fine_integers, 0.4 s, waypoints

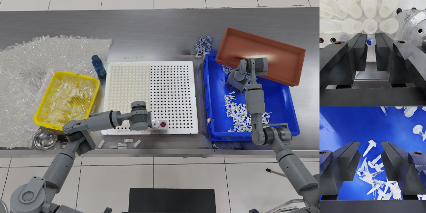R 670 -334 60, 20 -16 -97, -62 -78 0, 29. L 447 160 66, 11 3 -99, 2 -100 -3, 10. Camera 7 45 1271, 42 2 -91, 1 -100 -2
66986,-33440,6033,28625,-10041,3794,2912,44690,15996,6581,-31107,-272,-1709,1022

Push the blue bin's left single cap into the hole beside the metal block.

67505,-33920,3307,28567,-10181,3702,2811,44688,15994,6583,-31098,-288,-1695,1037
